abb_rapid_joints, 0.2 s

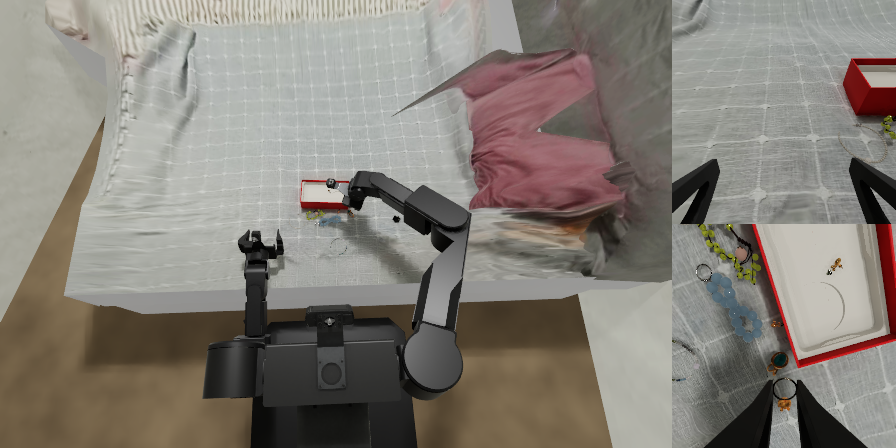R joints -77 21 100 -61 -77 25 59, 548 -86 86, 8 17 -98, 93 -36 1, 18. L joints -3 -5 1 105 5 -1 -31, 450 221 75, 94 -2 -34, -2 -100 0, 99. Camera -1 0 1235, 38 -3 -93, -4 -100 1
T_ROB_R: MoveAbsJ [-77.3,20.7,100.1,-60.8,-76.7,25.4,58.7], vmax, fine, tool0;
T_ROB_R: g_MoveTo 17.8;
T_ROB_L: MoveAbsJ [-3.3,-4.6,0.6,104.7,4.6,-0.8,-31.1], vmax, fine, tool0;
T_ROB_L: g_MoveTo 99.0;

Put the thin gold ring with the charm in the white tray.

T_ROB_R: MoveAbsJ [-77.5,16.0,98.3,-53.9,-78.1,24.5,56.9], vmax, fine, tool0;
T_ROB_R: g_MoveTo 15.2;
T_ROB_L: MoveAbsJ [-3.5,-4.8,0.8,104.7,4.9,-0.9,-30.9], vmax, fine, tool0;
T_ROB_L: g_MoveTo 98.9;
